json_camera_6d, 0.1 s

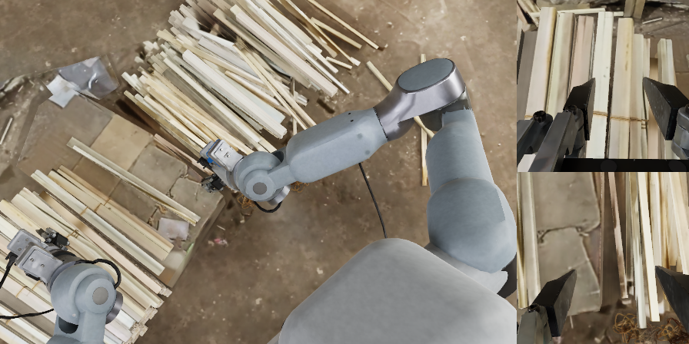R -112 -7 1304, -39 -5 92, 61 -76 22, 69. L -453 138 1067, -61 -18 77, 53 -82 23, 41. Camera 1437, 0 -28 -96
{"right": {"position": [-0.112, -0.007, 1.304], "rotation": [-0.693, -0.643, -0.327, 0.608, -0.764, 0.216], "gripper": 0.069}, "left": {"position": [-0.453, 0.138, 1.067], "rotation": [-0.593, -0.547, -0.591, 0.529, -0.818, 0.227], "gripper": 0.041}}

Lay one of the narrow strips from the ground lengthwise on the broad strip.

{"right": {"position": [-0.048, -0.013, 1.285], "rotation": [-0.675, -0.663, -0.323, 0.629, -0.747, 0.218], "gripper": 0.070}, "left": {"position": [-0.453, 0.138, 1.067], "rotation": [-0.593, -0.547, -0.591, 0.529, -0.818, 0.227], "gripper": 0.041}}
